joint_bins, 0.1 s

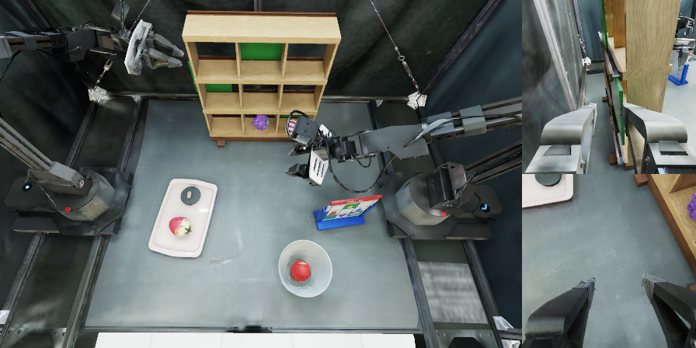R joints -8 -12 49 -32 10 37, 82 -93 127, 19 67 -72, 96 -27 1, 45. L joints 84 5 26 -82 83 125, 326 211 255, -9 -98 -18, -99 11 -9, 24. Camera -259 -7 723, 46 -1 -89, 1 -100 2

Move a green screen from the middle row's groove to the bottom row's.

134 130 122 132 137 127 195 127 127 135 124 125 132 103
